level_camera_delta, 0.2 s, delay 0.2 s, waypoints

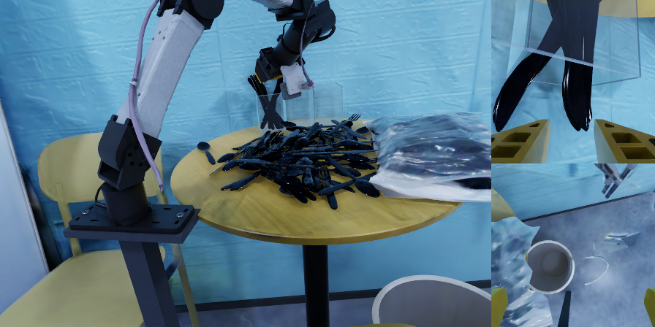R 530 -31 579, 12 87 48, 97 -1 -24, 94. L 43 145 912, -42 61 67, -83 3 -55, 30. Camera 283, -5 38 92, 99 12 0

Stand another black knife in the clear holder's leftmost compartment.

R500500500500500500500 L511491479501500500499
